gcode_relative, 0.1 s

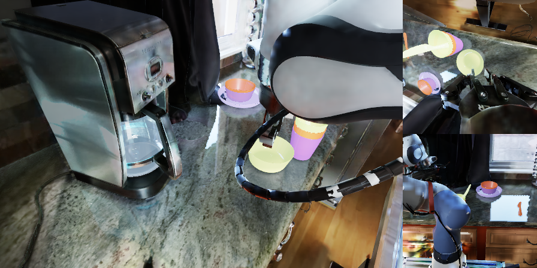R 399 144 122, 8 -29 -96, -21 93 -30, 36. Camera 257 546 422, 53 -60 -60, -75 -66 1

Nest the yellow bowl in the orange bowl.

G91 G1 X0.0 Y0.0 Z0.0 A-0.2 B0.2 C0.1 S35.8
